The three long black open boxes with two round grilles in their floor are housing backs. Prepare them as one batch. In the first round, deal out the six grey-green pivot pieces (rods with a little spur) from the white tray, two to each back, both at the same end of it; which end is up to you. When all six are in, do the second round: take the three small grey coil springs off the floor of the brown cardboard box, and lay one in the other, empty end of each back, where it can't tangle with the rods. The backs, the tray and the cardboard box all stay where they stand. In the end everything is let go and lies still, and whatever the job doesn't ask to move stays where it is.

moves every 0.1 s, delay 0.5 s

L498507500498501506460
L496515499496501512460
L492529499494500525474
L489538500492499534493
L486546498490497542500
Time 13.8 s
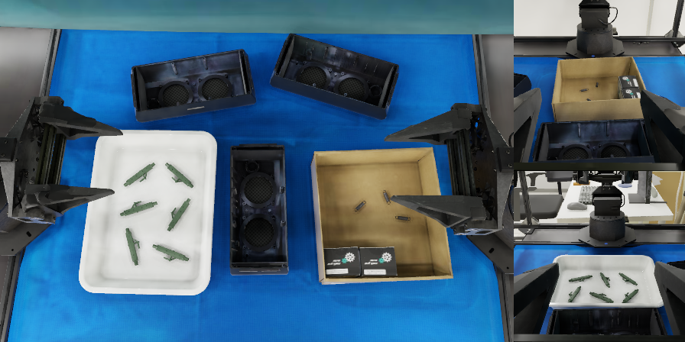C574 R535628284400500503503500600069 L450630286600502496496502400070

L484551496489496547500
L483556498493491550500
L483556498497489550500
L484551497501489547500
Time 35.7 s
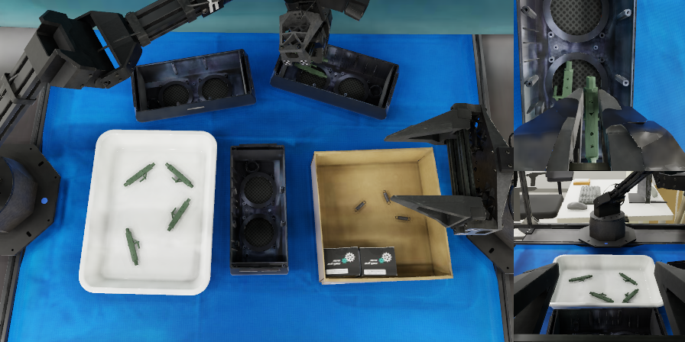C574 R535629284400501503503501600069 L520682350535591476466488407008

L498525499
L500518500
L500515500
L500511500
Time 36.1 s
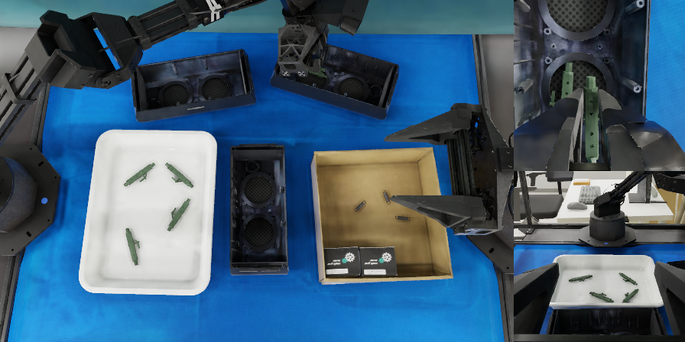C574 R535629284400501503503501600069 L520691350535591477466489406008

L499511499500501501507
L499511499500501501507
L498511499499501502505
L498511498
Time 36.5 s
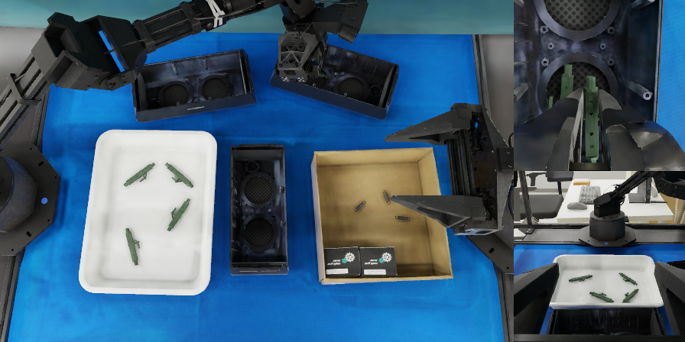C574 R535629284400501503503501600069 L520694350534591476466488407008

L498510499
L500504500
hold
hold
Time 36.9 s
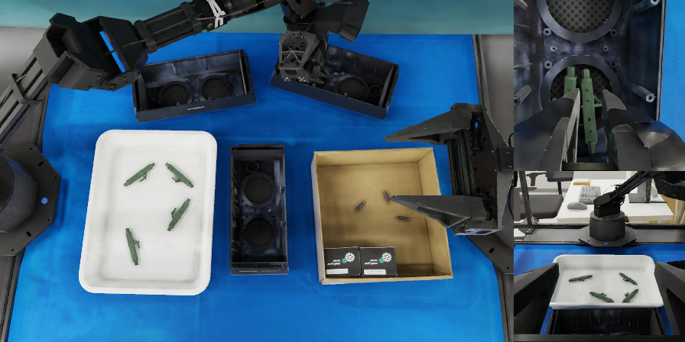C574 R535629284400501503503501600069 L521695351534591476466488407014

hold
hold
hold
L500491500501500499500
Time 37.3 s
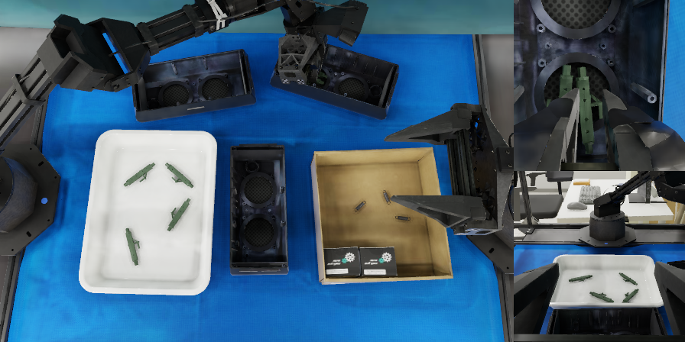C574 R535629284400501503503501600069 L520697350532591475466487407014

L500482500
L499467499
L498451498
L487449489504501499500
L476456479507503500500
L462473467509506504516
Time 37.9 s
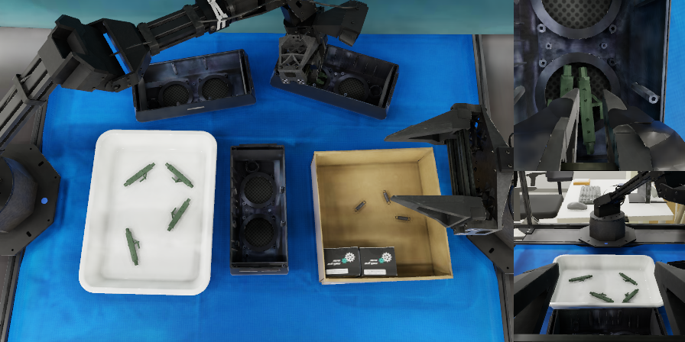C574 R535629284400501503503501600069 L520697350532591475466487407014

L454488457510509506516
L444497450510511509509
L438500447510511510500
L435502448511511511500
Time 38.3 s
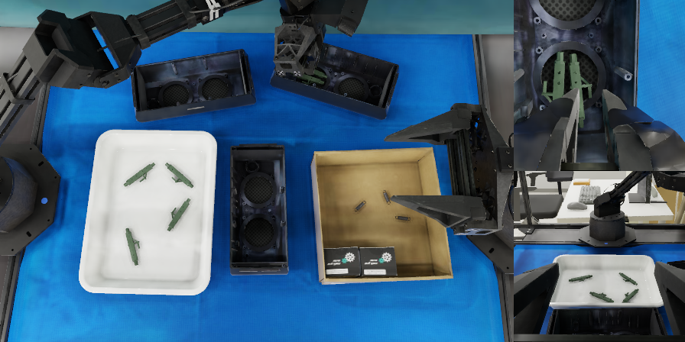C574 R535629284400501503503501600069 L515684349531593478465489407014

L434504448511512511500
L433506448510512512500
L432507448509511513500
L436508452508510513500
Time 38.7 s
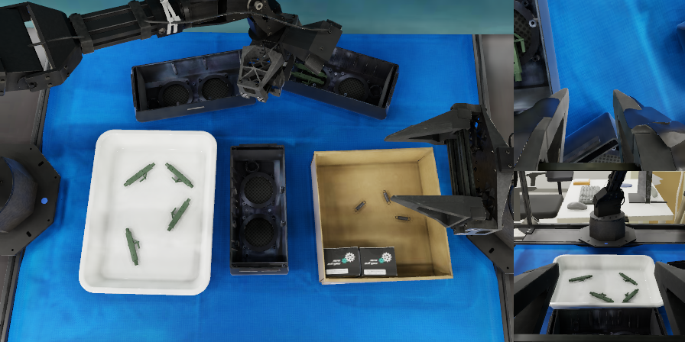C574 R535629284400501503503501600069 L497682333520597486454496411030

L439509455507510512500
L452508467505507510500
L463508476504505508500
L477507489502502506500
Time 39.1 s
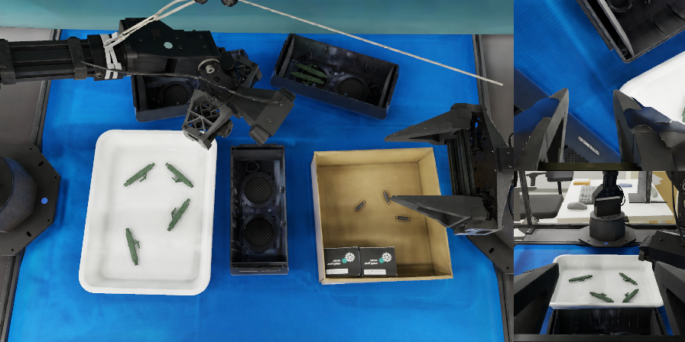C574 R535629284400501503503501600069 L475682315506600497441501419030

L486507496501500504500
L490507499501499503500
L491507500501499503500
L492506499
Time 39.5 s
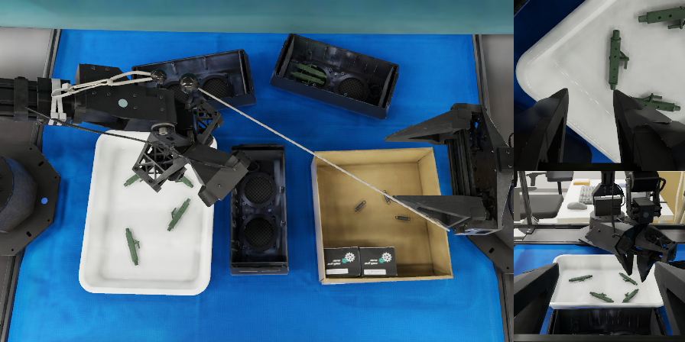C574 R535629284400501503503501600069 L460683302496600504433500426030

L493506500
L495505500
L496504500
L498503499
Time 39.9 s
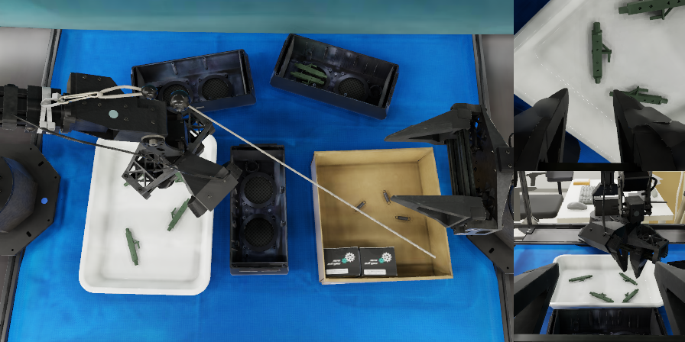C574 R535629284400501503503501600069 L458683302495600505432500427030

L499502499
hold
hold
hold
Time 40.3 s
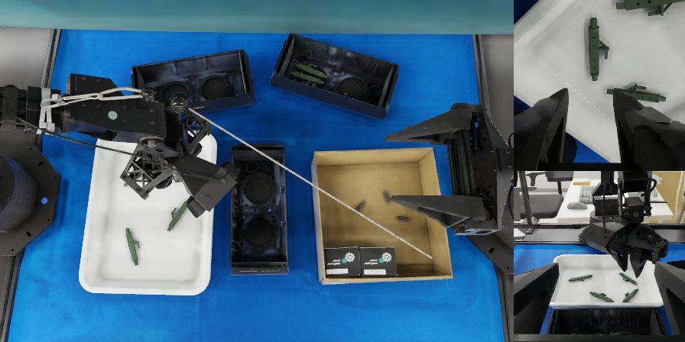C574 R535629284400501503503501600069 L456684302494600505433500426030

hold
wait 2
L498506503
L495512505
L490525509
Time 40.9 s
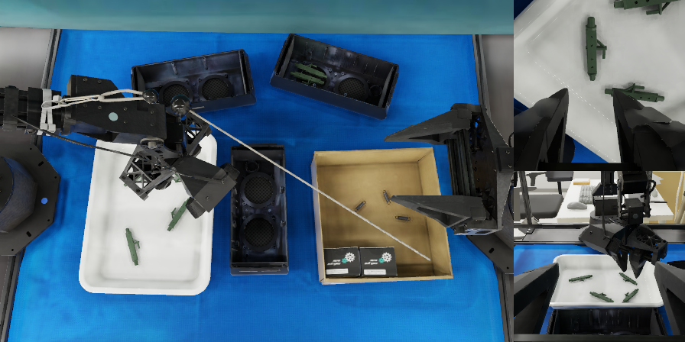C574 R535629284400501503503501600069 L456684302493600505433499426030

L485535514
L487538514
L491537512
L496528507
L497519504
L498510503
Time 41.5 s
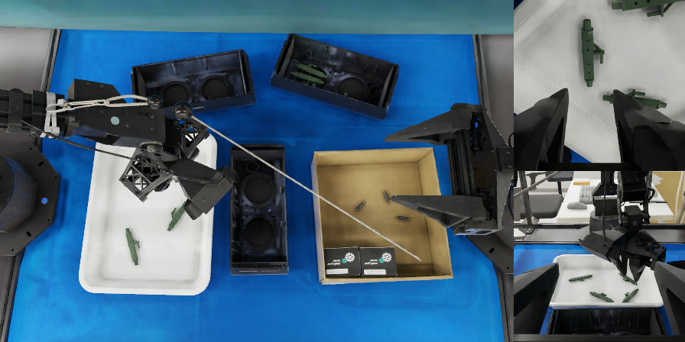C574 R535629284400501503503501600069 L453691303493600505433499426030

L498504503
L497502503
L498501503
L498501503
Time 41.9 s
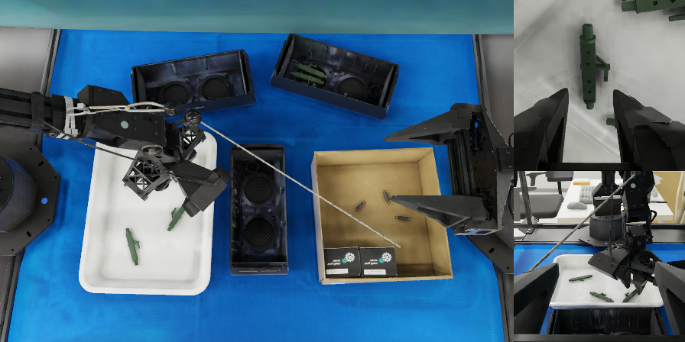C574 R535629284400501503503501600069 L452702305493600505433499426030

L498501503
L498501502
hold
hold
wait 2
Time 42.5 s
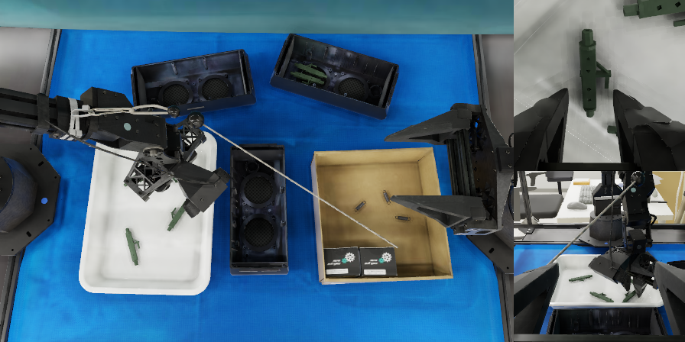C574 R535629284400501503503501600069 L452703306493600505433499426030

L500500500499499500476
L500500500499499500476
L500500500500500500487
hold
hold
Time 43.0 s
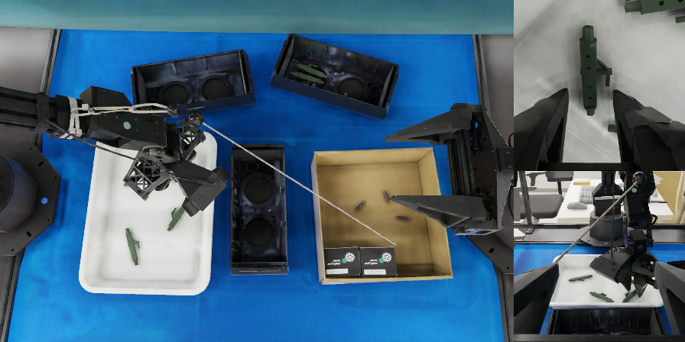C574 R535629284400501503503501600069 L451703306493600505433499426030

hold
L500490499
L500480500
L502461500
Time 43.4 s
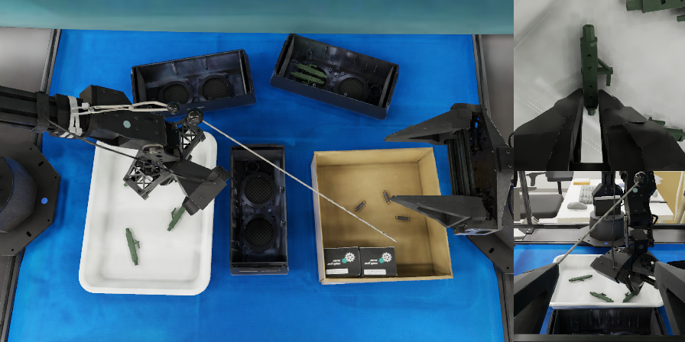C574 R535629284400501503503501600069 L451703306493600505433499426008

L505446500
L520448499500508499500
L532456498499516501500
L555471496498531505500
L572483493496542508500
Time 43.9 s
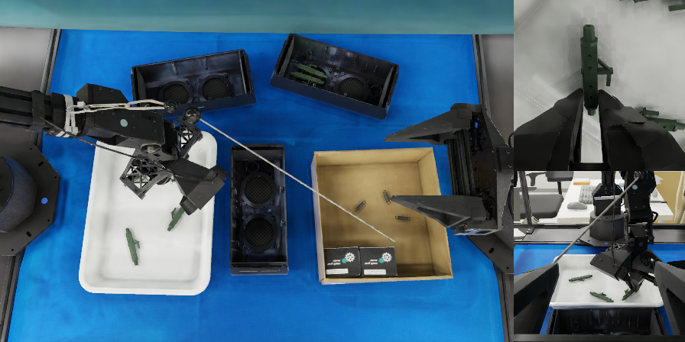C574 R535629284400501503503501600069 L449698306490599505433497426008

L578491492495545508500
L576493491495543508500
L559493493496533506500
L543493494497523503500
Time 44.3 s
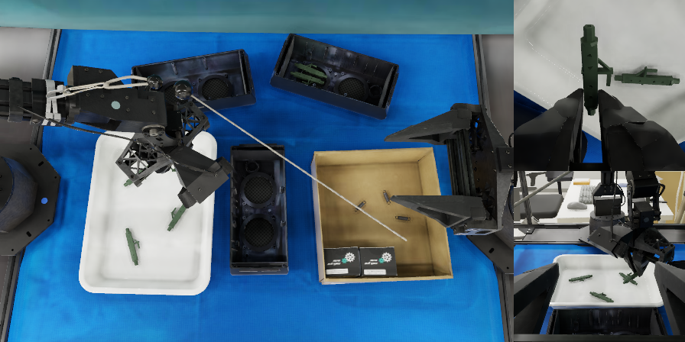C574 R535629284400501503503501600069 L458684307488599505420493440008

L525492496498512500500
L514491497500505499500
L508491498
L506491498
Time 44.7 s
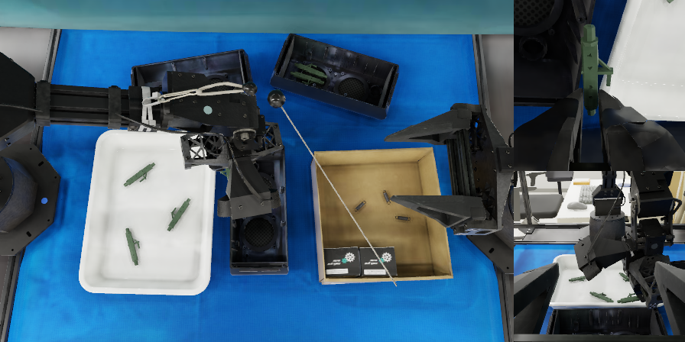C574 R535629284400501503503501600069 L483683305479598507403480490008

L505491498
L505491498500501497500
L504493498
L503493498
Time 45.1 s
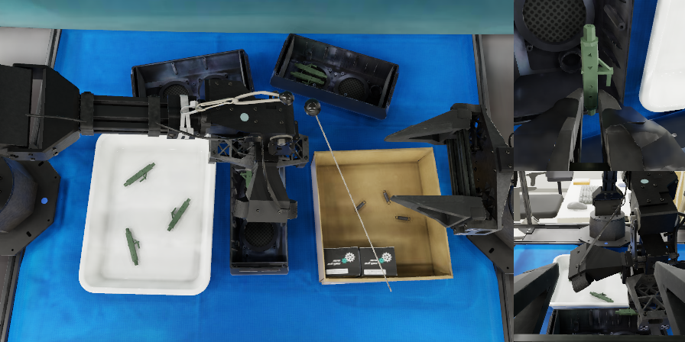C574 R535629284400501503503501600069 L488684305477597507403477499008

L502494498
L501494499
L501495500
L501497500
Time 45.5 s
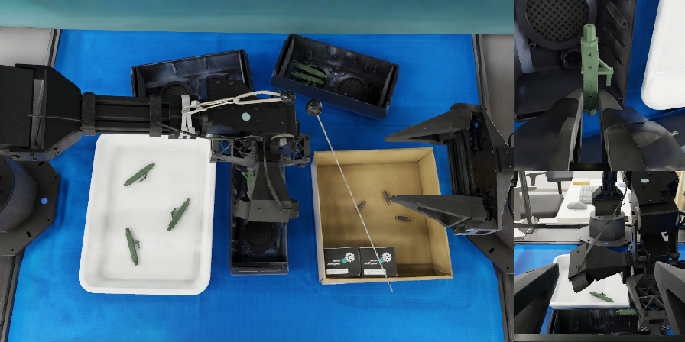C574 R535629284400501503503501600069 L488683305478597508403478500008

hold
hold
hold
hold
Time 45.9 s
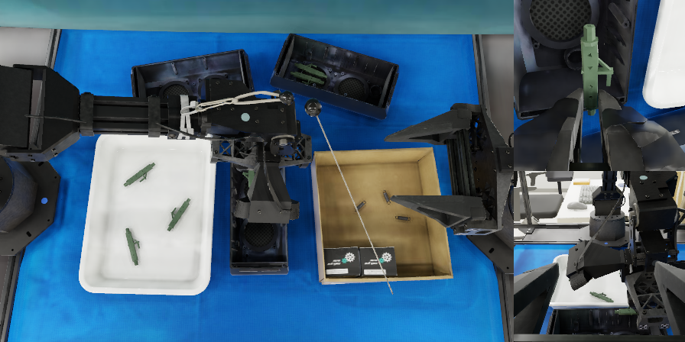C574 R535629284400501503503501600069 L489682304479597508402479500008

hold
L498510501
L496519502
L494536502
L494548501
L494546500500500503500
L493539501500499504500
L494525501500499504500
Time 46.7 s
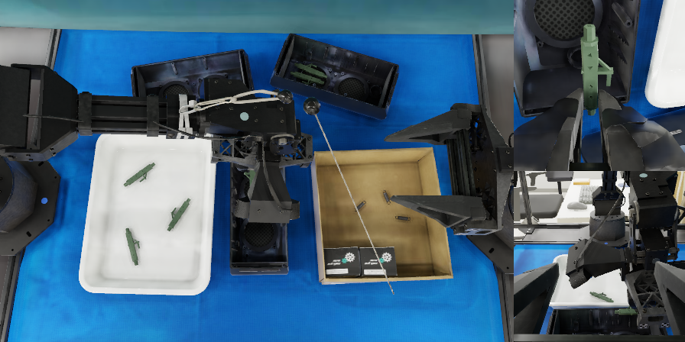C574 R535629284400501503503501600069 L489683304481598508402481500008

L496516501500499504500
L496512501500499504500
L496511501500499503500
L497509501500499502508
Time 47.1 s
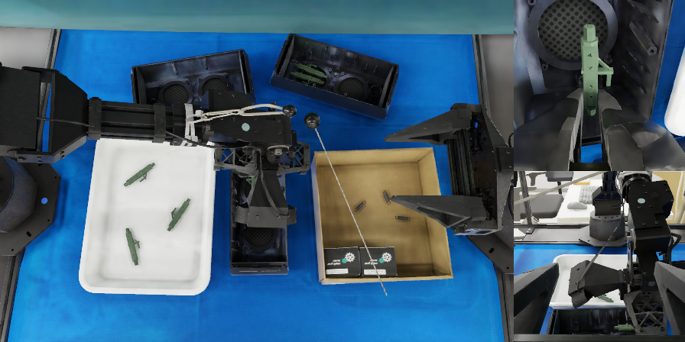C574 R535629284400501503503501600069 L490694304483598508401483501008

L497509501500499502508
L496509501500499503505
L496509501
L497507501
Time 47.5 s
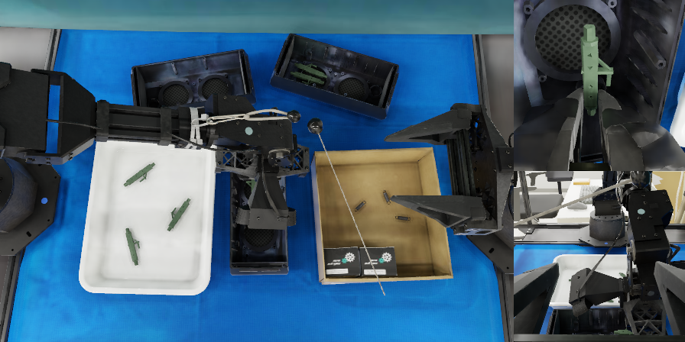C574 R535629284400501503503501600069 L490696304482598508402481501008

L499504501
L499502501
L499502501
L499502501
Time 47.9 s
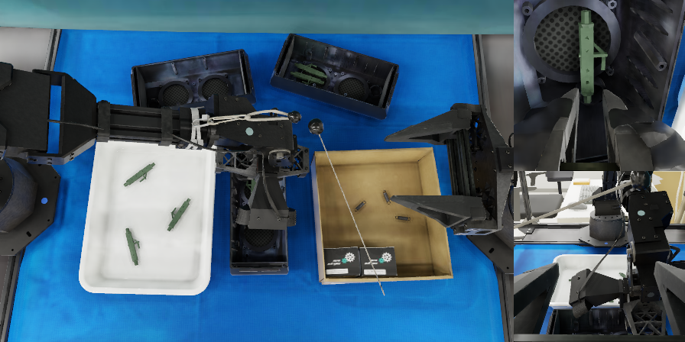C574 R535629284400501503503501600069 L489697304480598507402480501015

hold
L499502501
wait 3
L499493500
L499484500
L498469500
L500454499
L490452492500498495500
L479458484500496493500
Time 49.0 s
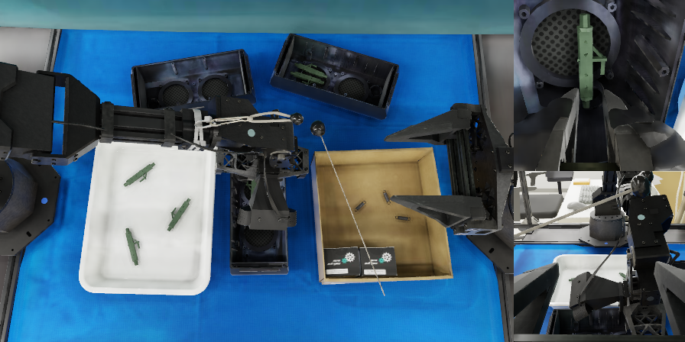C574 R535629284400501503503501600069 L489697304480598507402479501015

L460473470500494492515
L447486459499492491515
L440494452498492491509
L436498452498492491500
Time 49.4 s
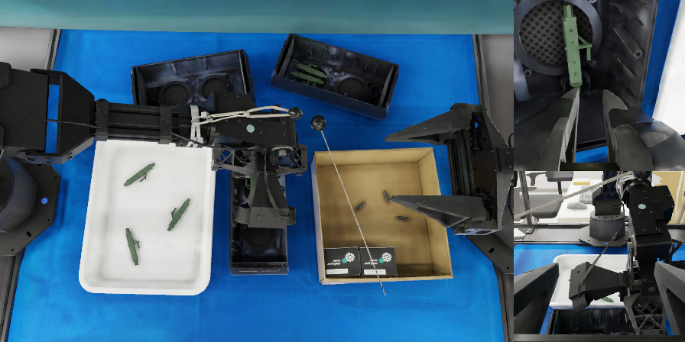C574 R535629284400501503503501600069 L487689304477597507403477499015

L435500454498492492500
L435502455498492492500
L439504458498492493500
L444504461498493494500
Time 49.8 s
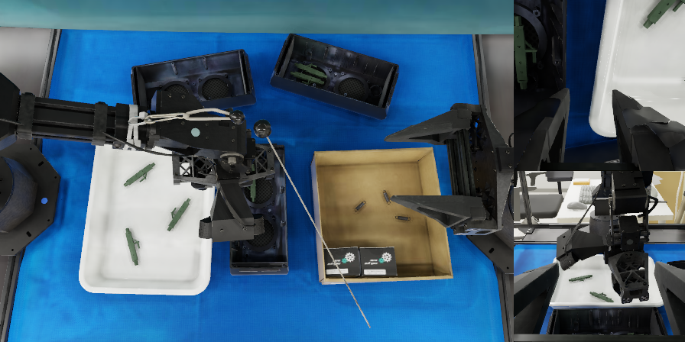C574 R535629284400501503503501600069 L470683294485599505402486488030

L457504471498495496500
L468503479499497497500
L482503490
L491503495
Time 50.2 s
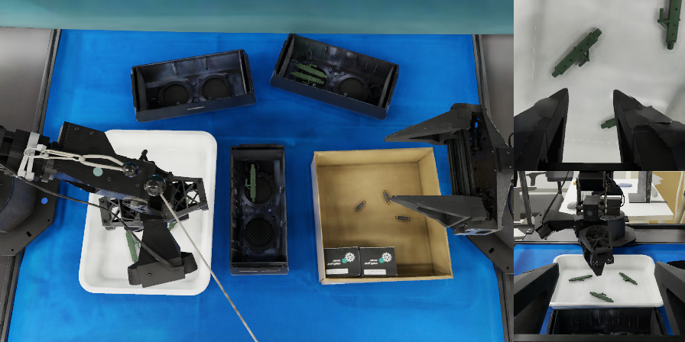C574 R535629284400501503503501600069 L448683279494600503403495476030

L496503499
L497503499
L497503499
L497503499
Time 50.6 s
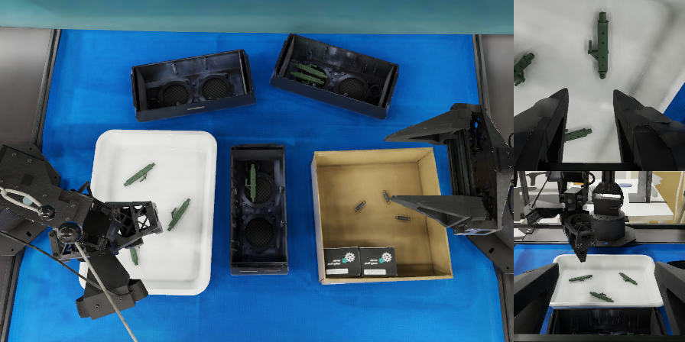C574 R535629284400501503503501600069 L436684271499600501405499470030

L498501499
L498501499
hold
hold
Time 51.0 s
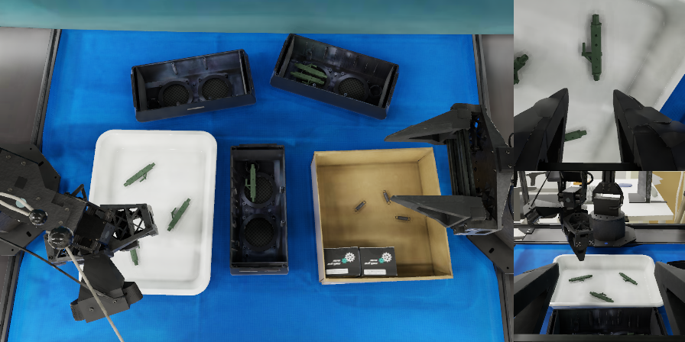C574 R535629284400501503503501600069 L435684271499600501405499470030

hold
hold
L499506502
L498512505
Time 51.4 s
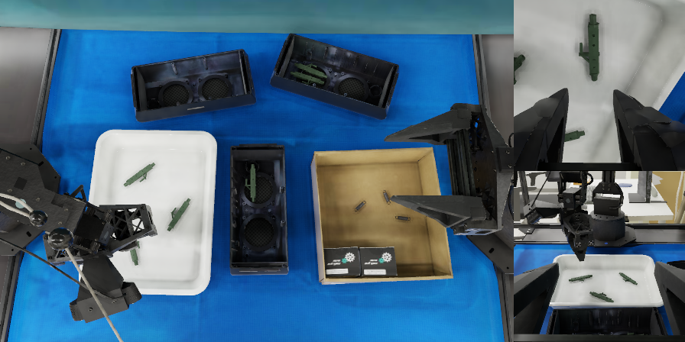C574 R535629284400501503503501600069 L435684271499600502405499470030

L497524511
L495535515500499501500
L495538515
L496538511
L498529506
L499520504
L499511503
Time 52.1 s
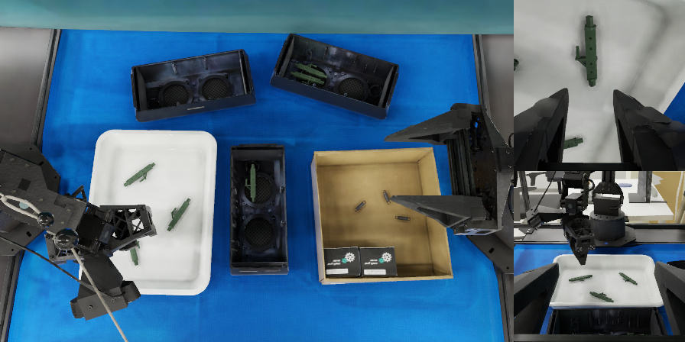C574 R535629284400501503503501600069 L434691273499600501404500470030

L499506503
L499503503
L499502503
L498502503
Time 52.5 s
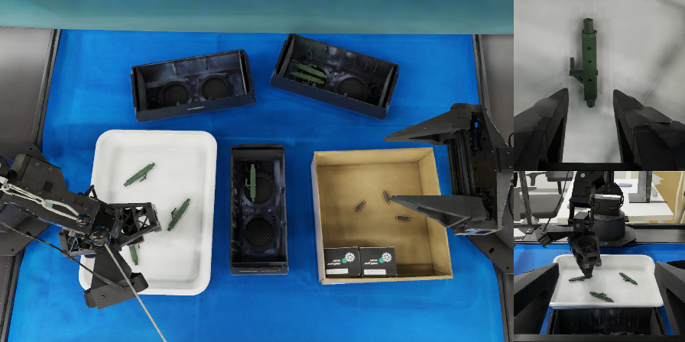C574 R535629284400501503503501600069 L433701275499600501405500470030

L498502503
L499502502
L499501501
hold
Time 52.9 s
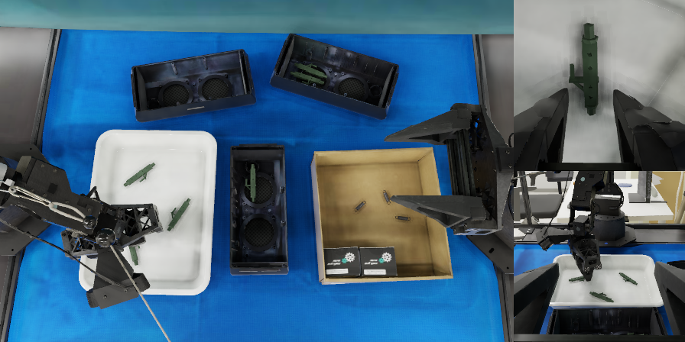C574 R535629284400501503503501600069 L433702275499600501405500470030

hold
hold
L499501501500499500476
L500500500500499500476
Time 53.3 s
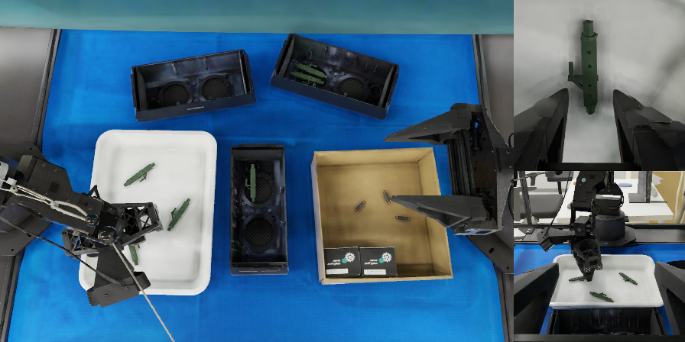C574 R535629284400501503503501600069 L433703275498600501405499469030

L501500500500500500487
hold
hold
hold
L501490500
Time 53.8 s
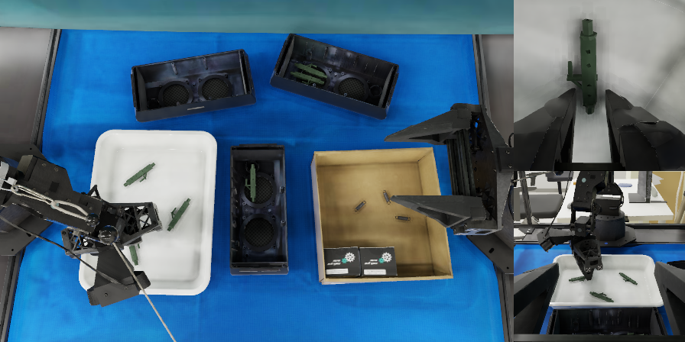C574 R535629284400501503503501600069 L433703275498600501405499469008

L500480500
L503462499
L506448499
L517450505499502497500
L528457511499503496500
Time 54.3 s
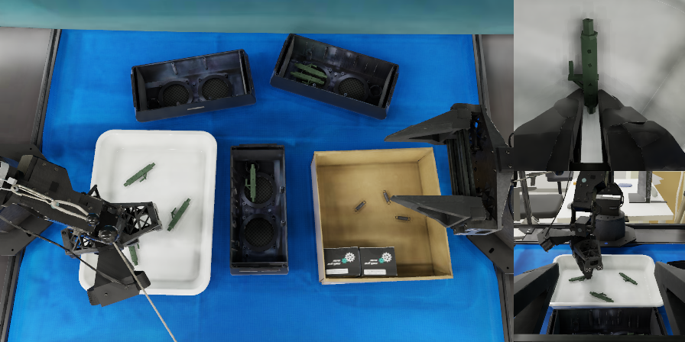C574 R535629284400501503503501600069 L432703275497600502405498469008

L549472521500506495500
L565482529500508494500
L575490535500509494500
L578493537500510494500
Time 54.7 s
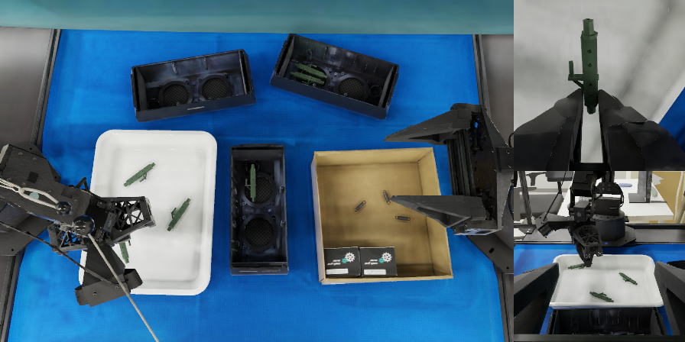C574 R535629284400501503503501600069 L433689276497600502404497470008

L579494537501510494500
L579494536501510494500
L575493534501509494500
L571492533501509494500
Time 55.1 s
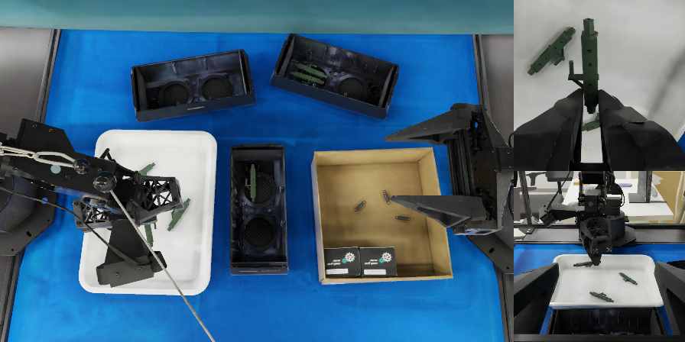C574 R535629284400501503503501600069 L452683285501600501402501480008

L555491525500507494500
L541490517500504495500
L524489508500502496500
L513489503500501497500
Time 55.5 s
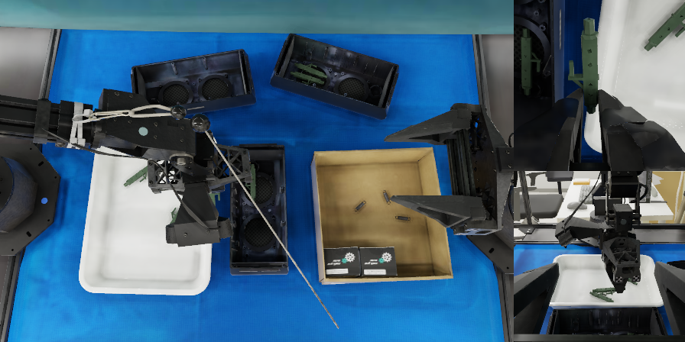C574 R535629284400501503503501600069 L478683297506600501400506494008

L508489501500501497500
L506489501500501497500
L506489501500500496500
L506489501500500496500
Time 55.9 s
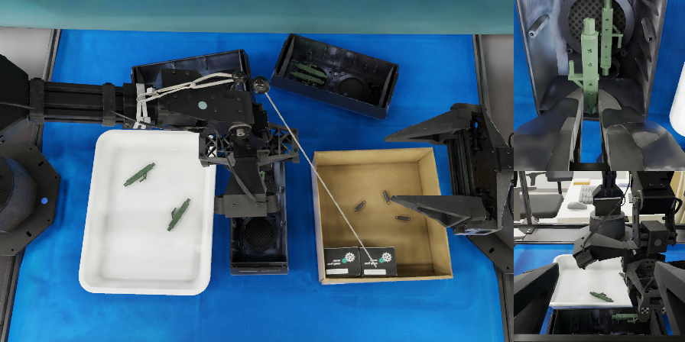C574 R535629284400501503503501600069 L492684304508600500400508500008

L505490500501500497500
L503491500
L502492500
L501494500
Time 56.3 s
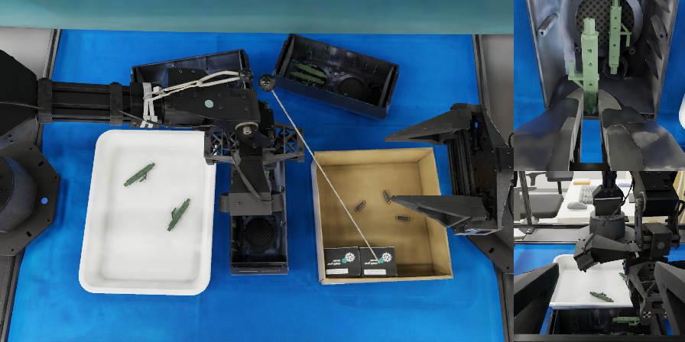C574 R535629284400501503503501600069 L493684304508600500400508501008

L501497500
hold
hold
hold
